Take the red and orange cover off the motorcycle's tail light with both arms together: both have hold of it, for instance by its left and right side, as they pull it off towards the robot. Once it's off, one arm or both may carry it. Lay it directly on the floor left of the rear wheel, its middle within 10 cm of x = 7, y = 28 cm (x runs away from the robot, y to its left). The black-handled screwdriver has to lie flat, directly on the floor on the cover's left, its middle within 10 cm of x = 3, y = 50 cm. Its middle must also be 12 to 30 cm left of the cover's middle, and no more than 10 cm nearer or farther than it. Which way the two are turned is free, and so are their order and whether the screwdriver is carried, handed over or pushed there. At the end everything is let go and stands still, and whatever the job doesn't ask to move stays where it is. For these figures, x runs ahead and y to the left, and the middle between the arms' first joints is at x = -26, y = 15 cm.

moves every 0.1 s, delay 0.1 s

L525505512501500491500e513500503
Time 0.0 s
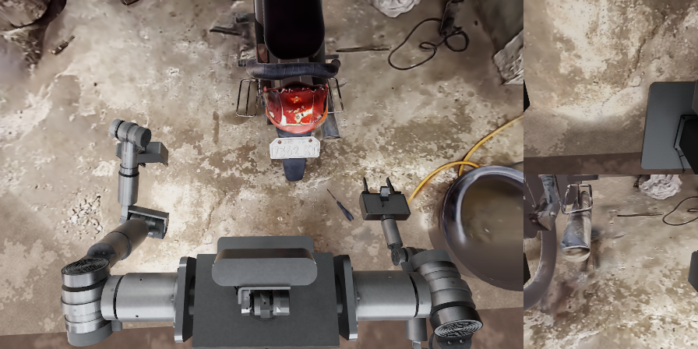C572 R601786338500536593600502499080e611762187 L393786354502600500600498501080e388763296

L587510537503499469500e543498508
L634502552503497452500e566493511
L618492539501497459500e559491509
L558493515499498481500e530495503
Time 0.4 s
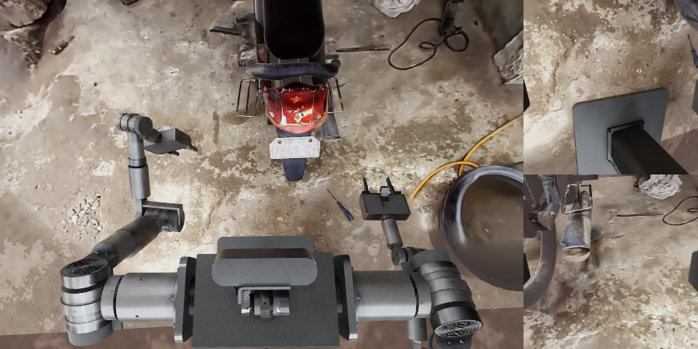C572 R601786338500536593600502499080e611762187 L427788369546589505589454502080e401761299

L516498501499500496500
L504501499
L503501499
L503501499
L503501499
L502501499
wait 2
R495494508497496506500 L508494503500499496500
R490488517493493511500 L515488506501499492500
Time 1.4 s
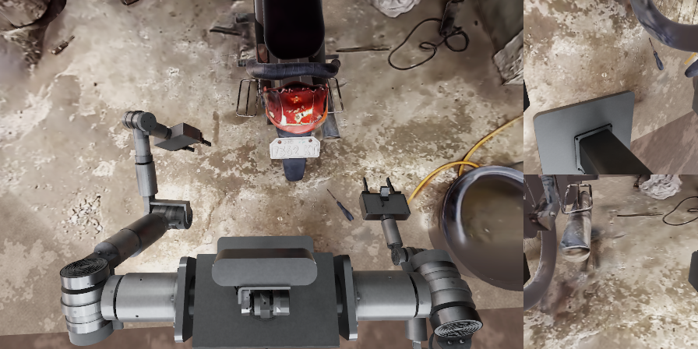C572 R600786338498538592600504500080e613763189 L437786372555583505583445503080e407760300

R491481523493492511500 L518484507501499490500e495498503
R491480524494492512500 L518484507501499490500e490499503
R492481524494491512494 L514486507501500491493
R493481523494491512494 L516486507500500491493
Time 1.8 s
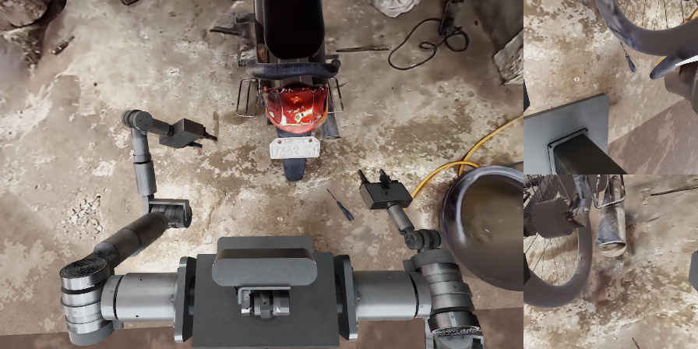C572 R594780345479547586596524510079e626767204 L445780375566574507574433503078e407760301

R493481524494492512494e524507549 L517485508500499491495
R492482524494492512500e518506550 L518484508501499491500e493500501
R492481524494492512500 L518484507501499490495e488501500
R492482523493492512500 L514487506501500491500
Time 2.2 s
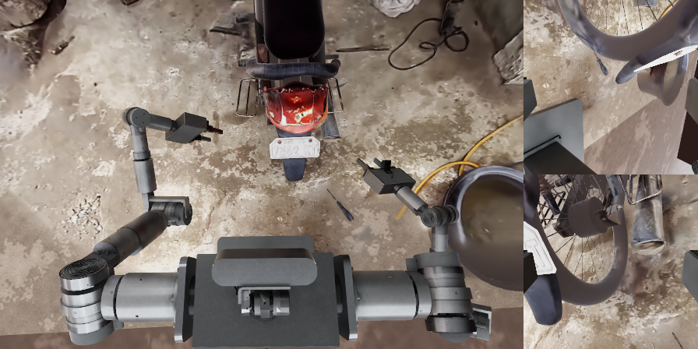C572 R590773355457550576587546519073e636770227 L453772379577563509563422503071e407758302

R492481524493492512494 L516486506501500491500
R492481524493492513495 L517485507501499491500
R491481523493493513495 L518484507500499491494e494500500
R490482523493493513500 L518484507500499491495e490501501
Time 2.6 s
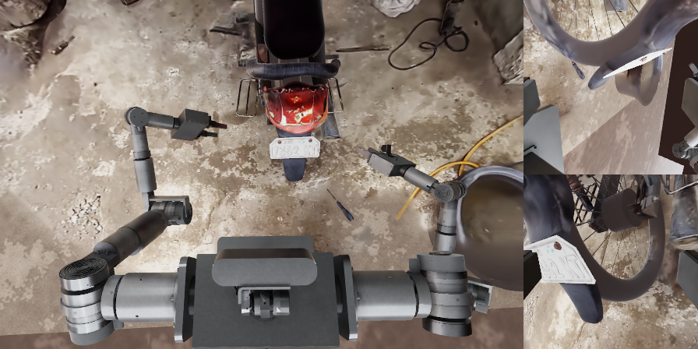C572 R586768362441549565575562521068e639770244 L459767381584553510553415503068e407758302

R490481523494492513500 L514488507501500492495
R490481523493492513500 L516487507501500491500
R490482523493492513494 L516485507500499490500
R489481523493492513494 L518484507501499490500e496501499
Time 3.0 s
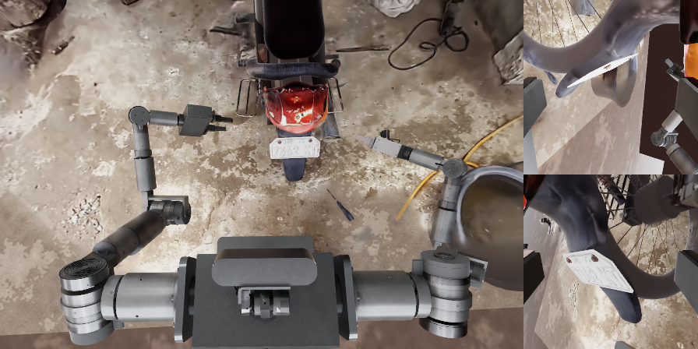C572 R582761370426543552560577521064e638768262 L466761384590541511541409503063e406758303

R488481523493492514495 L518484507501499491494e492502500
R489481523493492514500 L515488505500500492494
R489482522493492513500 L516487506500500491495
R488481522493492513500 L518485507501499490500
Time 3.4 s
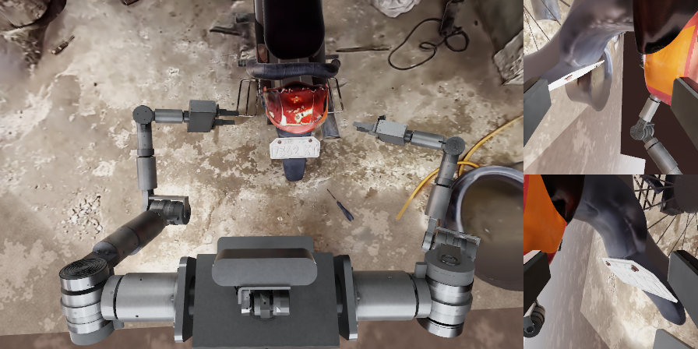C572 R578755379413532538540590518059e633764279 L473754387595528512528404502058e406758303

R488481522492492514494 L518484507501499490500e497500500
R488481522492492514494 L518485506500500491500e493500501
R488481522493492514495 L515489506500500492494
R488481522493492514500 L517486507501499491494
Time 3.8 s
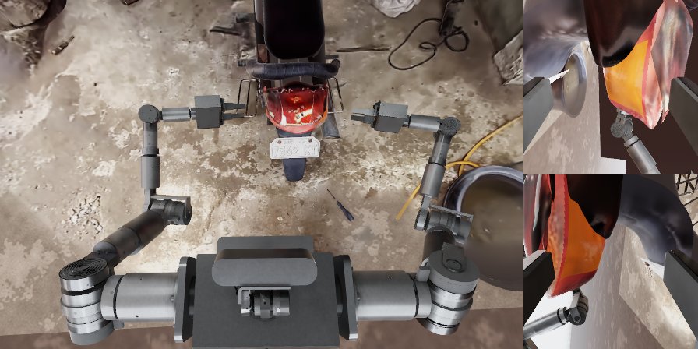C572 R573748387404517524520598510054e627757296 L481747390598514514514401501055e407757303

R488481522492492513500 L518484507501499490495
R488480522492491513500 L518484506501500490500e498498503
R493486514496495508500 L511490504500500495500e492499503
R497492506
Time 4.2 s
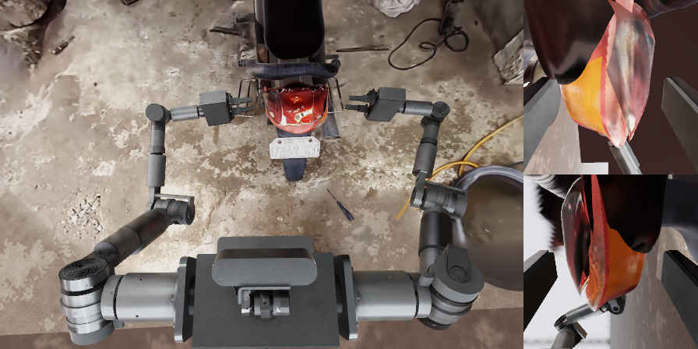C572 R569742395401501511501600501052e621745310 L488741393599500515500400500050e410757304

hold
hold
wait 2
R495501497 L504502496
R490503495 L507503493
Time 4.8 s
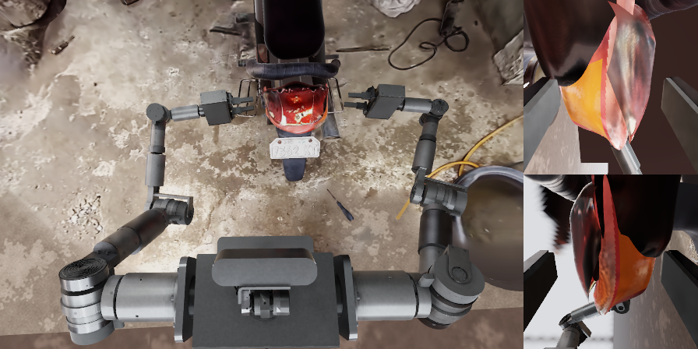C572 R568741395401500511500600501052e620744312 L488741393599500515500400499050e408757304

R487504493 L509503492
R492503495 L506502494e487505497
R492503495 L506502494e483505497
R490502495 L505507494
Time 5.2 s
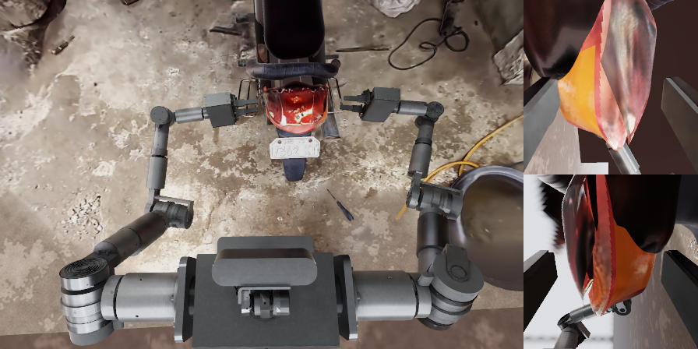C572 R564742393401500510500600500052e619748309 L492740390599500515500400499050e408758302

R489503494 L507504493
R491503495 L506502494
R492502495 L506502494e489504497
R492502496 L506502495e485503498
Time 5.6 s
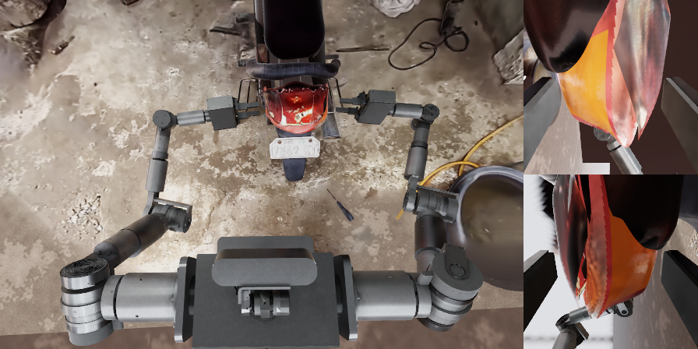C572 R560743391401500510501600501052e617751307 L494742388599500515500400499050e406760301

R492502496 L504505495
R493501496 L504503495
R494501497 L504502496
R495502497 L504501497e491501499
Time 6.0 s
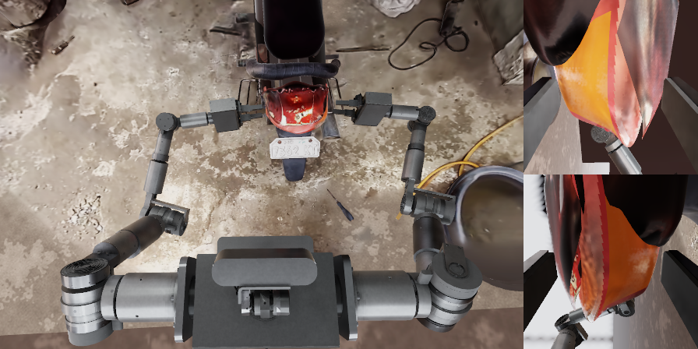C572 R557743390401500510501600501052e615753305 L496743386599501515501400499050e402761300

R496501498 L503501497e488500501
R496501498 L501503497
R496501498 L502502498
R496501498 L503501498
